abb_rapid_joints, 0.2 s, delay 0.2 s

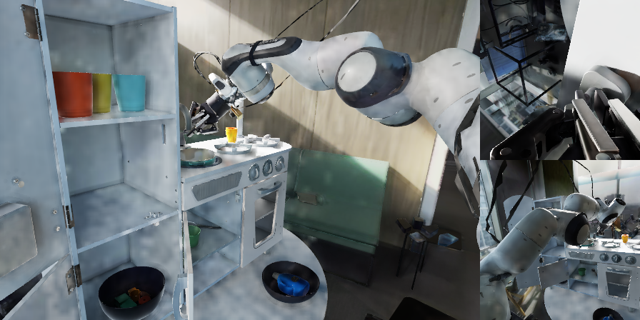R joints -23 49 23 -55 27 124 -138, 871 -24 509, 47 54 -70, -73 -21 -65, 16. Camera 56 490 677, 71 -66 -26, -67 -74 4
MoveAbsJ [-22.8,49.0,23.3,-54.5,26.7,123.6,-137.8], vmax, fine, tool0;
g_MoveTo 16.0;

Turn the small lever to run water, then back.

MoveAbsJ [-22.8,46.7,22.7,-59.1,28.4,127.4,-124.3], vmax, fine, tool0;
